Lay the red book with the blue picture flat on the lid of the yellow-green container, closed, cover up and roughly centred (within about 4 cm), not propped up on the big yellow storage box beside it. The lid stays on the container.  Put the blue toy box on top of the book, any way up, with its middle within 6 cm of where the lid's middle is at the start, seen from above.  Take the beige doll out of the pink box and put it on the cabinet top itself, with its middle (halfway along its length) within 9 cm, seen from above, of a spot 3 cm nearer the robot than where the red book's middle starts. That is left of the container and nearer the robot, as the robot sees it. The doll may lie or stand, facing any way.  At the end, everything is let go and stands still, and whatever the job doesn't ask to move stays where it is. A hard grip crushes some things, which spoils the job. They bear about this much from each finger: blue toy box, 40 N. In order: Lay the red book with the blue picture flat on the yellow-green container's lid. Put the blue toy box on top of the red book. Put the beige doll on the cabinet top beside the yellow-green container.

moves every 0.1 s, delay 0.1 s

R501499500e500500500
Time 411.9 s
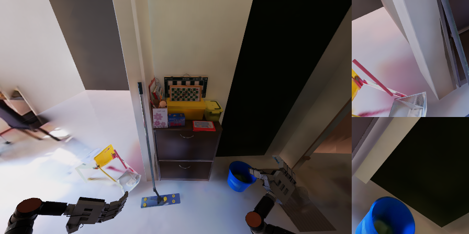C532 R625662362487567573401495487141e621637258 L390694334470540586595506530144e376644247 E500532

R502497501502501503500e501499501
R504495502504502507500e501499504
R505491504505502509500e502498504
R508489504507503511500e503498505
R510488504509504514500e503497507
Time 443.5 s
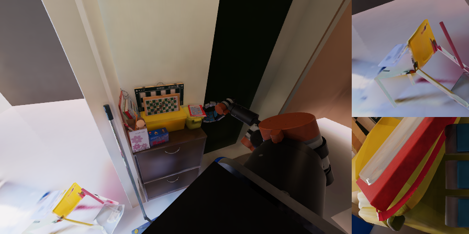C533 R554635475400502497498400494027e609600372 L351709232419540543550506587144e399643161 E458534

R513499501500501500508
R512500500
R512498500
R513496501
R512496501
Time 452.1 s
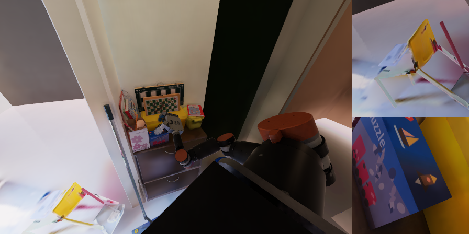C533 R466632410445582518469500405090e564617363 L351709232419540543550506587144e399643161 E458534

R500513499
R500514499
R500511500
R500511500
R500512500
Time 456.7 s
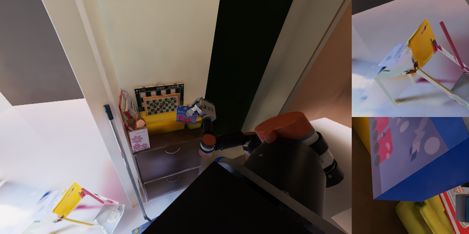C533 R526604423453580537436498423051e597613366 L351709232419540543550506587144e399643161 E458534

R511492500e506498500
R502499500
hold
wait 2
R499499505501499500500e502498501
R496501518502499498500e504495503
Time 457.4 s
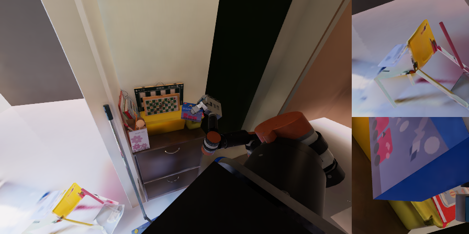C533 R528602424452579538436498423051e600611367 L351709232419540543550506587144e399643161 E458534

R496504535503500496500e504491505
R499505550502500496500e506488507
R506507560501500496500e509486507
R516507564500501497500e510485507
R525506562498502499500e510485506
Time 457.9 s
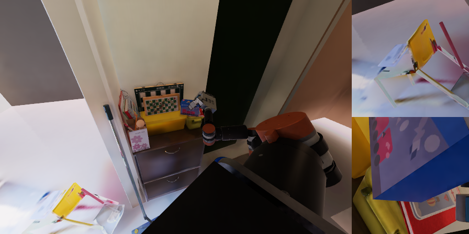C533 R529607451457581539436504423051e604606369 L351709232419540543550506587144e399643161 E458534

R529504556497503501500e509487505
R529502543498503501500e506490503
R519500525e505494501
R508499509e501498501
hold
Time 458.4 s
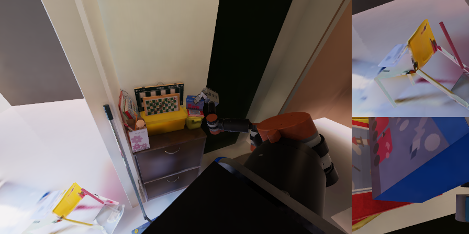C533 R540608470457582538434501425051e607602371 L351709232419540543550506587144e399643161 E458534

hold
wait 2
R499504500499501501500
R499509499
R499511499
R500512500
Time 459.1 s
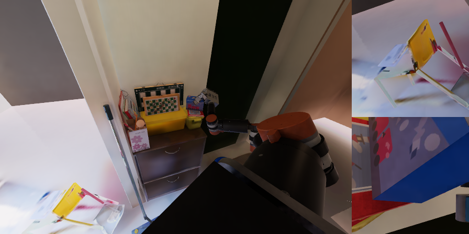C533 R540611470457582538434499425051e606603371 L351709232419540543550506587144e399643161 E458534

R500508498500500500514
R500503495500500500514
R500502495500500500519
R500502495500500500514
R500501495500500500520
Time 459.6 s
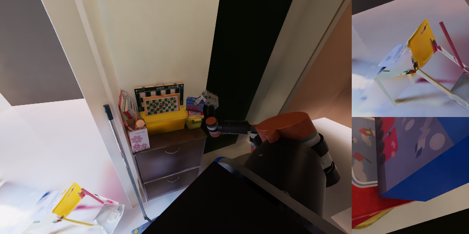C533 R540613468457582538434499425069e606604370 L351709232419540543550506587144e399643161 E458534

R500501495500500500516
R501502495500500500521
R501502495500500499516
R500495497500500499507
R500488499
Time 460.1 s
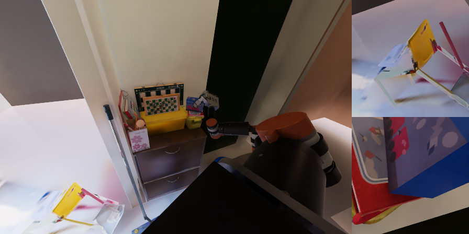C533 R540613466457582538434500425099e607604369 L351709232419540543550506587144e399643161 E458534

R500486500
R500485500
R500485501
R500486501
R500490500
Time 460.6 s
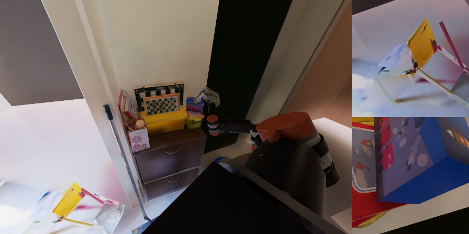C533 R540606466457582538434500425099e608602370 L351709232419540543550506587144e399643161 E458534

R500489500500500501485
R500487500500500500485
R500486500
R500490500
R500490500500500501480
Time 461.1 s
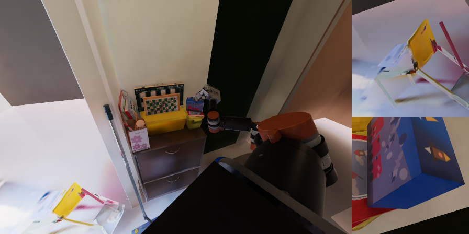C533 R540601466457582538434500425082e608600371 L351709232419540543550506587144e399643161 E458534

R501487500500500501480
R501491500
R500497500
hold
hold
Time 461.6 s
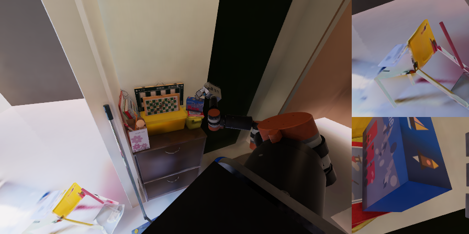C533 R540597466456582538434499425061e607600372 L351709232419540543550506587144e399643161 E458534

hold
R495499497e496501501
R481495488501500499500e487504503
R464490476502499499500e475507506
R452484464503498499500e465508507
R446478453504498500500e456508506
R445473443504497502500e449507505
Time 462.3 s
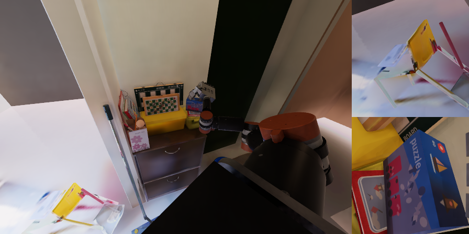C533 R524591453458581541434504425061e595602374 L351709232419540543550506587144e399643161 E458534

R449471437503497503500e445503502
R456471433502497503500e443499500
R465474434501497504500e446496497
R473479439499496504500e450494494
R481483448499496503500e459493493
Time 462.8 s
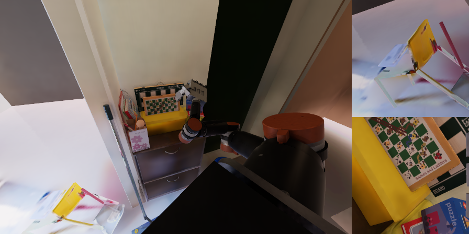C533 R501576415452578541437503422061e566603374 L351709232419540543550506587144e399643161 E458534

R487488461499497503500e469493493
R493494477e481495496
R497497491e493498498
R499499498
hold
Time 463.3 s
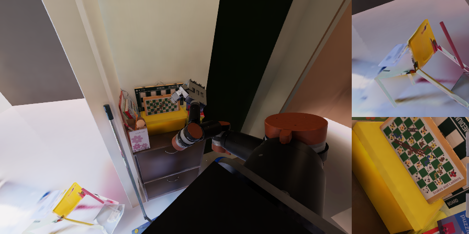C533 R498573404449577539439500421061e554601372 L351709232419540543550506587144e399643161 E458534

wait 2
R497501500e499500499
R489505500500499498500e495500498
R478510499500499496500e490500495
R469514499501499494500e485500493
R461518498501498492500e482500490
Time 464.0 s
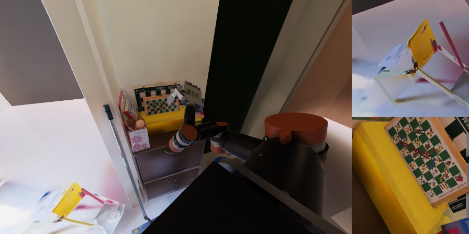C533 R489578404453579539440504420062e550601369 L351709232419540543550506587144e399643161 E458534

R457522497501497492500e479500488
R454525496502497492500e478500486
R453527496502498491500e475499483
R454528495502498492500e474499481
R457526495502498493500e475499480
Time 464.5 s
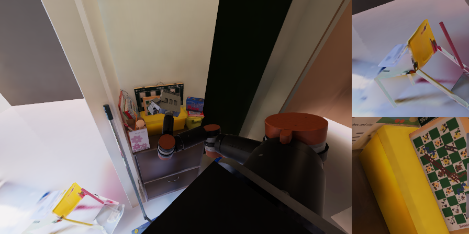C533 R463592402464584540446515417062e538601361 L351709232419540543550506587144e399643161 E458534

R460524496503498493500e476498479
R465520497503499495500e477498478
R470515497503500496500e479497478
R474510497503500497500e481497479
R478506498503499499500e484497480
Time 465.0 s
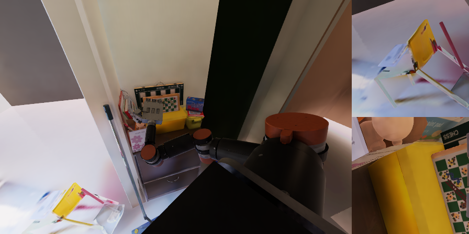C533 R446602401470585543449524417062e527600351 L351709232419540543550506587144e399643161 E458534

R483503499503499500500e488498483
R488500499e489498485
R491499499502501500500e492497488
R495499500e494498492
R498498499e499500498
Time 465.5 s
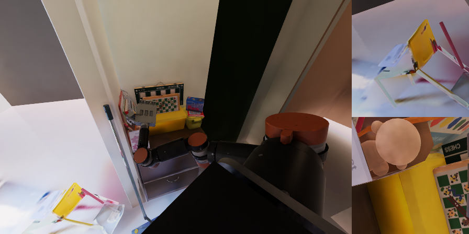C533 R439603401470583547449528418063e521600343 L351709232419540543550506587144e399643161 E458534

hold
hold
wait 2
R500506500
R501512499
R501513498
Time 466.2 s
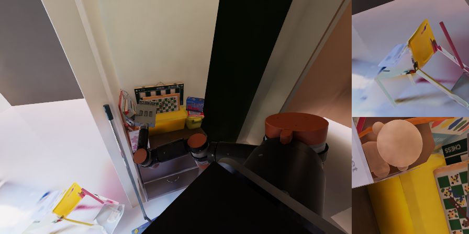C533 R439605401470583547449528418063e521600342 L351709232419540543550506587144e399643161 E458534

R500513499
R500513499
R501513498
R501511499
R500512499
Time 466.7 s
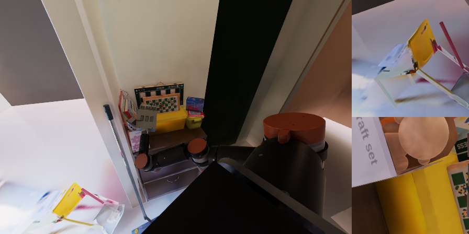C533 R439612400470583547449528418063e521604337 L351709232419540543550506587144e399643161 E458534

R500513499
R500511499
R500504502500499500487
R500500504500499500488
R501499506500500500487
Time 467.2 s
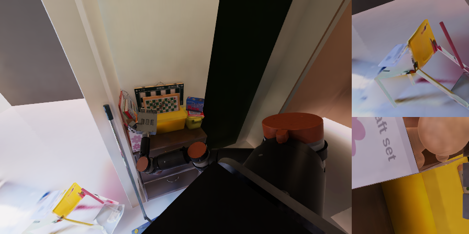C533 R438616400469583546450527418047e521606335 L351709232419540543550506587144e399643161 E458534

R501499505500500500490
R500499503500500500468
R500499501500501500471
hold
hold
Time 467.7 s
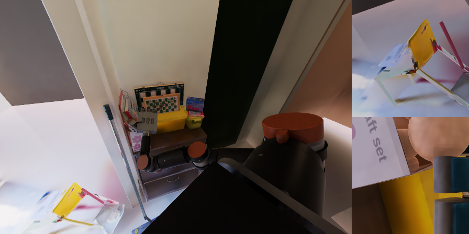C533 R439616402470583547449527418011e521606335 L351709232419540543550506587144e399643161 E458534

hold
hold
R500493500500499500500
R500487500500498500500
R501486501500498500500
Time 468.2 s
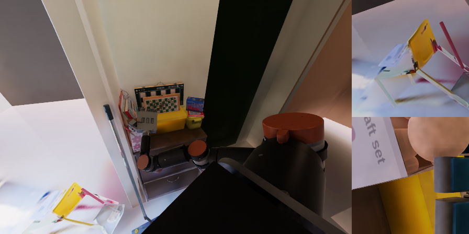C533 R439614402469583546451528417011e522605338 L351709232419540543550506587144e399643161 E458534

R500486501500498500500
R500485501500498500500
R501485501500498500500
R500486501500498501500
R500488501500498501500
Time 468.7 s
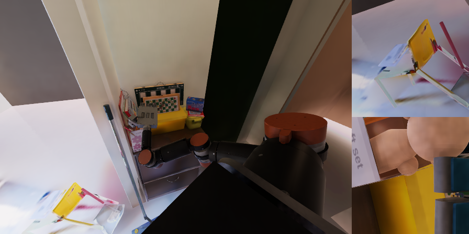C533 R439606402467583545454527416011e525602347 L351709232419540543550506587144e399643161 E458534

R500488500500497500500
R500486500
R501485501500498500500e506502506
R500485501500497500500e508504507
R501488501499497500500
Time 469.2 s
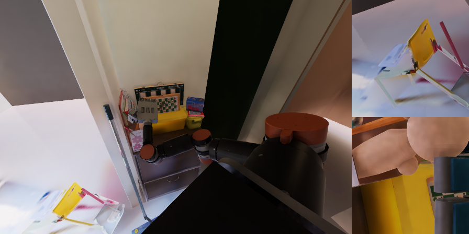C533 R439600402466583544458528414011e527600351 L351709232419540543550506587144e399643161 E458534

R500486500500497500500
R500486501500497501500
R500488501
R501488501500497500500e506504503
R500486500500496500500e508506504
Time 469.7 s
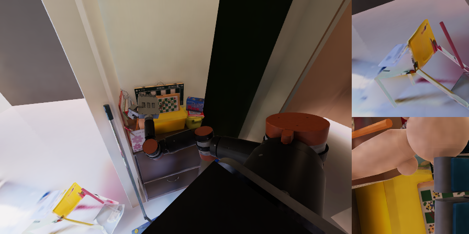C533 R439592402463583541464528411011e531599356 L351709232419540543550506587144e399643161 E458534

R501487501499497500500
R500486500500496500500
R500486501500496500500
R501486501500497500500e506505502
R501485500500496501500e506507500
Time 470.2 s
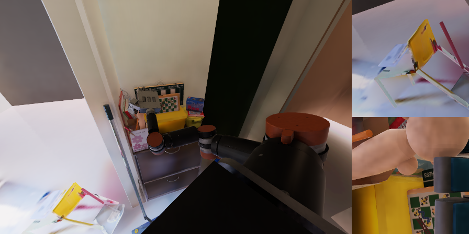C533 R439585402460583539470528409011e534599359 L351709232419540543550506587144e399643161 E458534

R500490500499497501500
R500489501500497500500
R500486500500496500500
R501486501500497500500e504505500
R500486501500496500500e503507497
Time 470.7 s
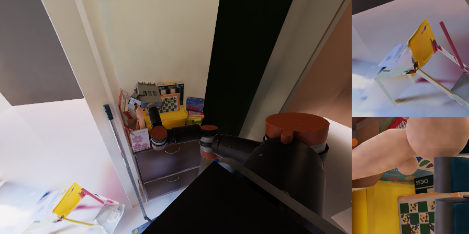C533 R439577402457583536476528407011e537600362 L351709232419540543550506587144e399643161 E458534

R500487500499496500500
R501486500500497500500
R500486500500496500500
R500488501500497500500e501505498
R501488501500497501500e500507495
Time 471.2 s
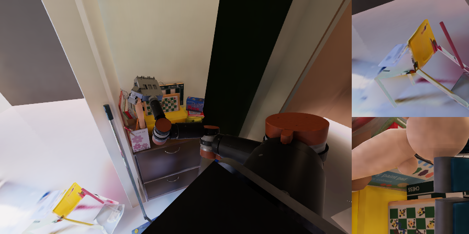C533 R439570402455583533483528406011e538601363 L351709232419540543550506587144e399643161 E458534

R500488500499496501500
R500486501500496500500
R500485500500496500500
R500486500500497500500e498503497
R500486500500497500500e497505495
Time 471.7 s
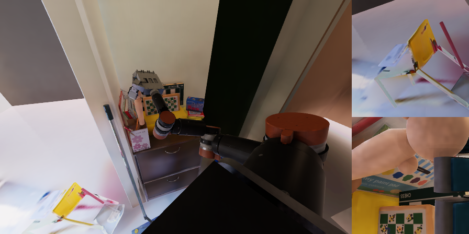C533 R439564402453583529490528404011e539601363 L351709232419540543550506587144e399643161 E458534

R500487500499496500500
R500488500500497500500
R500494501
Re499504497
Re499504496
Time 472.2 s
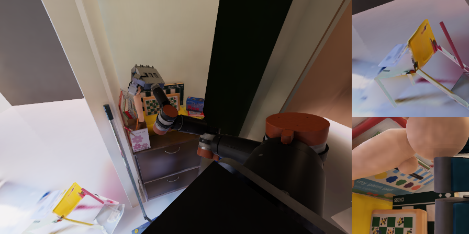C533 R439559402452583527494528404011e539601363 L351709232419540543550506587144e399643161 E458534

hold
hold
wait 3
R513500504e509506503
R543501514499501500500e527517507
R566500521499503500500e539523509
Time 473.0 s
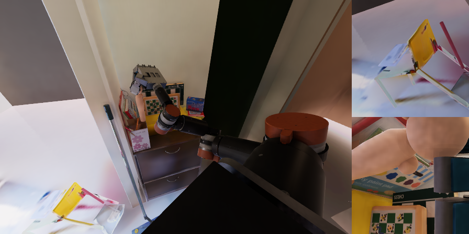C533 R444559403452583527494528404011e541603363 L351709232419540543550506587144e399643161 E458534

R557498517500503501500e533518506
R525498507e514507502
R504500502
hold
hold
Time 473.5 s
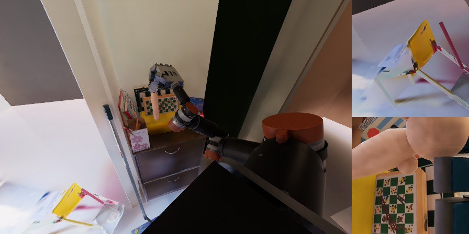C533 R462559409452583528491527404011e553611365 L351709232419540543550506587144e399643161 E458534

hold
R502503503e502502499
R510512510499503502500e510508498
R521523520497505503500e521515497
R530535527496506503500e532521494
R539543530497507504500e542525490
R546548529498508503500e550525487
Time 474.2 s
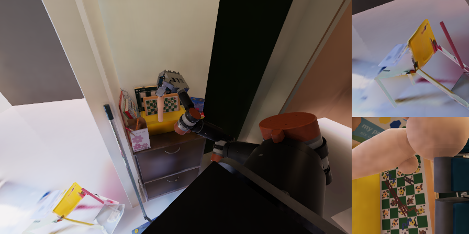C533 R474572420449581529481522404011e566618362 L351709232419540543550506587144e399643161 E458534

R551551526499507502500e555522484
R554552521500506499500e559517480
R554550515501505497500e560511479
R549544507502502496500e557504479
R545541502502500495500e554499479
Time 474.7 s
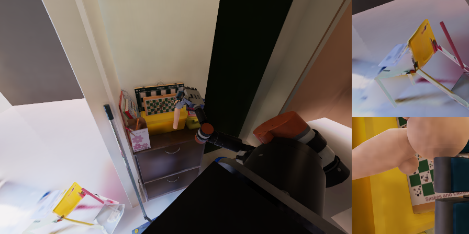C533 R502598429451580534472523407011e595626353 L351709232419540543550506587144e399643161 E458534

R538536498502499494500e547495482
R530529496501499494500e538492485
R522520496501498496500e527492490
R513512497501499497500e516495493
R505505500e505498498
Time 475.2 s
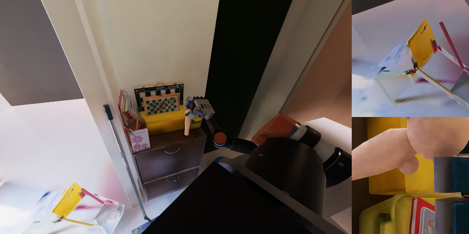C533 R516612427457583535477528407011e613624346 L351709232419540543550506587144e399643161 E458534

hold
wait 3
R499505500499500500500
R498510501498500501500
R498510501
R499509500499500500500
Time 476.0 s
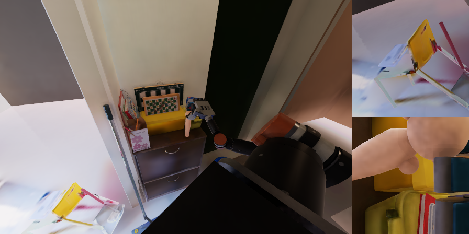C533 R515615428456583534477526406011e614624345 L351709232419540543550506587144e399643161 E458534

R500507500
R500505500
R500503499500500500518
R500501499500500500518
R499500499500500500523
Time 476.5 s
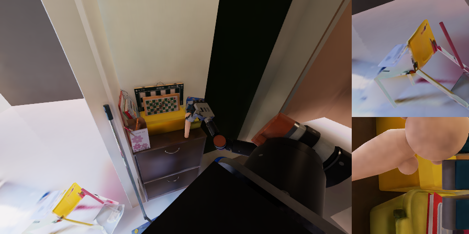C533 R516617428456583534477526406026e614625345 L351709232419540543550506587144e399643161 E458534

R499500499500500500518
R500500498500500500519
R501501497500500500513
R500502496499499500518
R500502496499499500514
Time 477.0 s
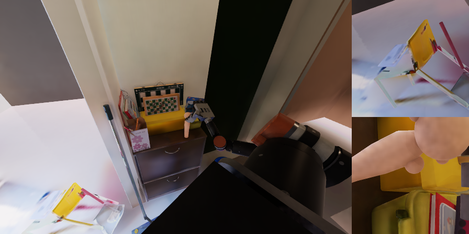C533 R515618426456584533477525406059e614625344 L351709232419540543550506587144e399643161 E458534

R501494498500500500506
R500488500
R500485500
R500485500
R500485500
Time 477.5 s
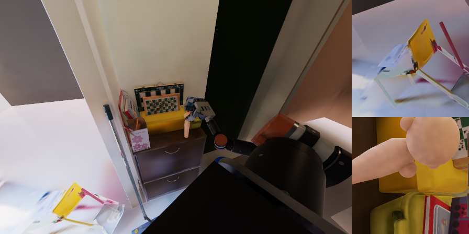C533 R516614426457584533477525406063e614625344 L351709232419540543550506587144e399643161 E458534

R500489500
R502489499
R504487497
R504486497
R503487497
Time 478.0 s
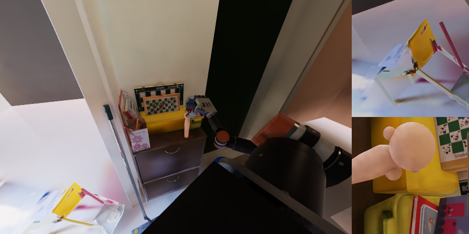C533 R517606425457584533477525406063e615624345 L351709232419540543550506587144e399643161 E458534

R503487497
R503490498
R504491497
R505489496
R506488496
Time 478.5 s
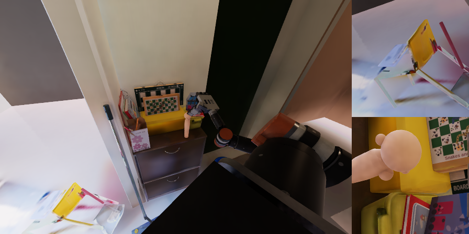C533 R519600423456584533477525406063e616623345 L351709232419540543550506587144e399643161 E458534

R506488496
R506488495
R505490496
R502496499
Re498503497
